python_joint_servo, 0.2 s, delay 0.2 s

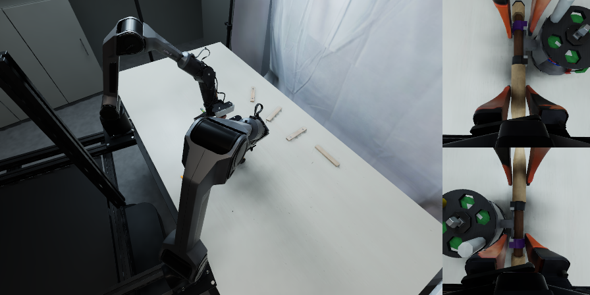R joints 28 116 -69 35 42 -86, 321 -41 39, 1 41 -91, 100 -3 -1, 28. L joints -13 115 -66 -37 44 97, 326 81 35, -1 -41 -91, -100 2 0, 26. Camera 14 -423 688, 33 51 -79, 84 -54 1
right.servo_j([0.487, 2.025, -1.201, 0.603, 0.742, -1.498])
right.gripper.move(0.028)
left.servo_j([-0.219, 2.012, -1.152, -0.645, 0.765, 1.699])
left.gripper.move(0.026)

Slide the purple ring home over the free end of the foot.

right.servo_j([0.517, 2.036, -1.240, 0.594, 0.749, -1.455])
right.gripper.move(0.000)
left.servo_j([-0.228, 2.007, -1.149, -0.647, 0.757, 1.709])
left.gripper.move(0.000)
